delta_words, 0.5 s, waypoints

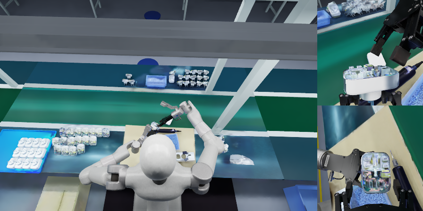R 27 1200 588, -75 63 -21, 24 56 80, 71. L -18 1257 571, 54 34 77, 82 -1 -57, 34. Camera 1383, 1 84 54, 100 -1 0

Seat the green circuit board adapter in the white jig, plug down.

R left 25 down 28 near 2 cw 1 tipright 1 L right 3 down 1 near 1 tipaway 0 close 15
